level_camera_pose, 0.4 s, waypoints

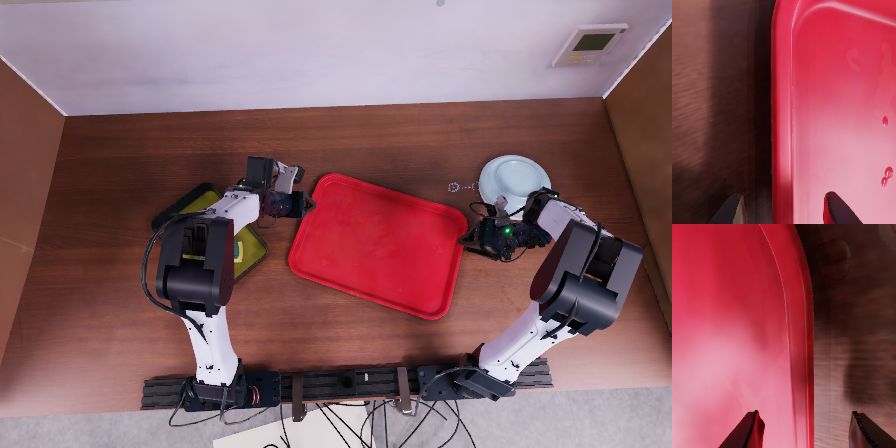R 324 877 295, -56 82 11, 78 56 -29, 30. L -76 881 404, 60 75 28, 80 -53 -29, 30. Camera 908, 0 93 37, 100 0 0
R581719324444582511578556471030 L481720351560575528580447471030

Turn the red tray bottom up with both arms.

R580721323444582509578556473032 L482722351560575528580447473030
